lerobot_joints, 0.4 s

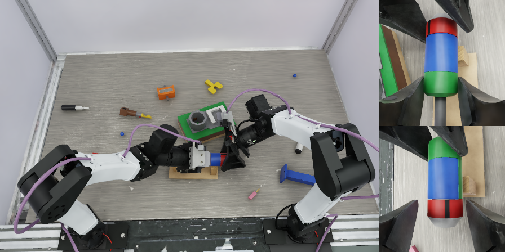R joints 19 93 52 -38 -58 -49, 212 -93 78, -19 83 -52, 91 -5 -41, 63. L joints -49 88 36 20 29 41, 215 -29 79, 13 -88 -47, -93 5 -35, 41. Camera -182 16 959, 51 -1 -86, -3 -100 -1
{"right_j1.pos": 19.2, "right_j2.pos": 93.4, "right_j3.pos": 51.8, "right_j4.pos": -37.7, "right_j5.pos": -57.8, "right_j6.pos": -48.6, "right_grip.pos": 71, "left_j1.pos": -48.7, "left_j2.pos": 88.1, "left_j3.pos": 35.7, "left_j4.pos": 20.1, "left_j5.pos": 28.8, "left_j6.pos": 40.8, "left_grip.pos": 47}

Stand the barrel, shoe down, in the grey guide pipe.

{"right_j1.pos": 19.0, "right_j2.pos": 92.9, "right_j3.pos": 51.7, "right_j4.pos": -38.0, "right_j5.pos": -58.1, "right_j6.pos": -48.7, "right_grip.pos": 71, "left_j1.pos": -48.7, "left_j2.pos": 88.1, "left_j3.pos": 35.7, "left_j4.pos": 20.1, "left_j5.pos": 28.8, "left_j6.pos": 40.4, "left_grip.pos": 34}
